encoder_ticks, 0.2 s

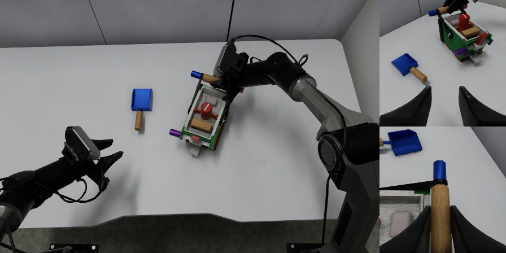R joints 13 120 -87 49 39 -92, 470 -71 118, 32 63 -70, 93 -37 10, 21. L joints 11 71 -20 91 -44 -49, 256 193 150, 55 -64 -53, -76 -65 0, 34. Camera 9 2 853, 40 0 -92, -1 -100 -1
2201,3411,1060,2610,2488,1005,21,2177,2856,1825,3088,1546,1496,34

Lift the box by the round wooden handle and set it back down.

2207,3382,1067,2582,2502,1039,0,2177,2856,1825,3088,1546,1496,34
